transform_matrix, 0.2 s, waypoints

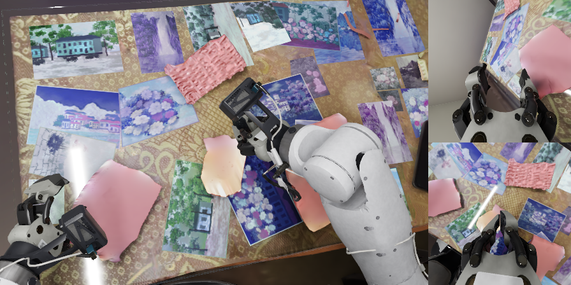R 413 1 131, 47 45 -76, 70 -71 1, 0. L 287 300 140, 83 -33 -45, -55 -48 -68, 64. Camera 155 185 853, 30 -18 -94, -4 -98 18
right matrix: 0.536 0.702 0.468 0.413 0.539 -0.712 0.450 0.001 0.650 0.011 -0.760 0.131; gripper: 0.000
left matrix: -0.008 -0.554 0.833 0.287 -0.816 -0.477 -0.326 0.300 0.577 -0.682 -0.448 0.140; gripper: 0.064

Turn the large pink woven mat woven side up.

right matrix: 0.500 0.761 0.413 0.408 0.593 -0.648 0.478 0.034 0.631 0.006 -0.776 0.119
left matrix: -0.080 -0.554 0.828 0.264 -0.859 -0.384 -0.339 0.296 0.506 -0.739 -0.446 0.124
